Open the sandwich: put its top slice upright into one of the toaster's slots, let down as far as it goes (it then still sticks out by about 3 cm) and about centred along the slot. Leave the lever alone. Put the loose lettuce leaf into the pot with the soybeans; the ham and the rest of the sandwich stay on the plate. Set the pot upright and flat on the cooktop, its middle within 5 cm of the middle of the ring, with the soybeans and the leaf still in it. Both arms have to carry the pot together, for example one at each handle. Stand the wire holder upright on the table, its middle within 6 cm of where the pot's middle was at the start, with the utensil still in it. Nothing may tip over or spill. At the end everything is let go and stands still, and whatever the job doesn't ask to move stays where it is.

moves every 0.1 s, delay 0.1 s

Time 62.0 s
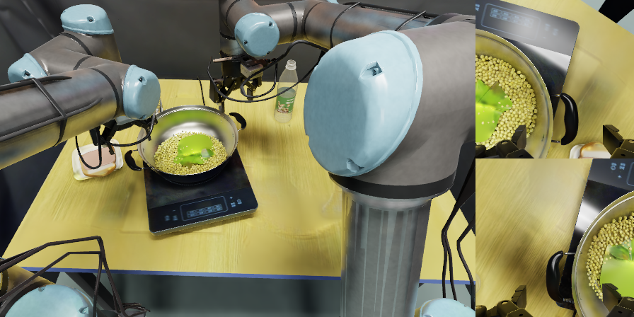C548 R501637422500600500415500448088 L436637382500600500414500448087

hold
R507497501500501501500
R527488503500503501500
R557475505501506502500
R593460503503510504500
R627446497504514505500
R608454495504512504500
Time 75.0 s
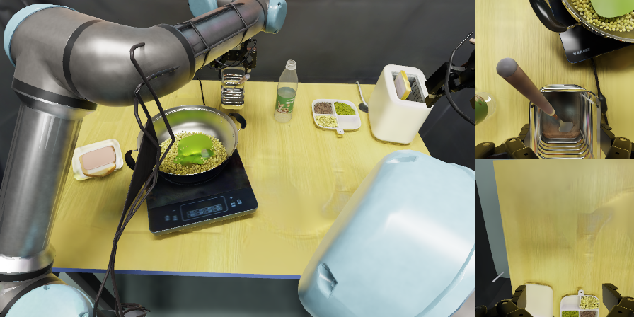C548 R609598375500597526400499503088 L504641459500600499400500505076

L590508406501507500490
L597511382500509500490
L578509400500507500490
L581512377500509500490
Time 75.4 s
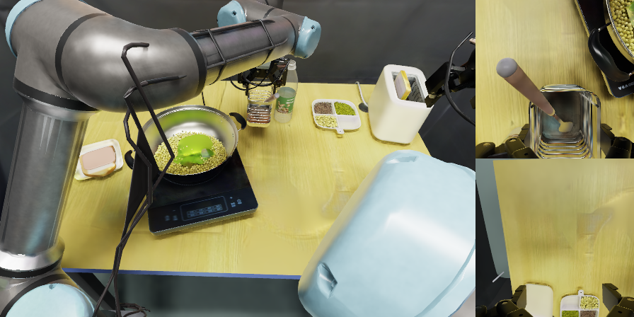C548 R609598375500597526400499503088 L528644433500600499401500513076

L556509408500507500490
L557512387500508500490
L552515374500508500490
L540512397501507500490
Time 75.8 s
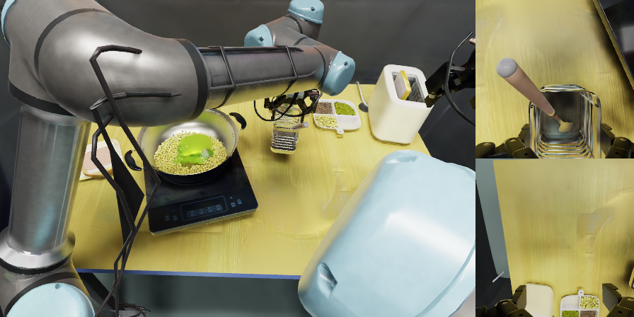C548 R609598375500597526400499503088 L543647406500600499402500519076

L534514393501507500490
L524513403501507500490
L517511420500505500490
L511507443500504500490
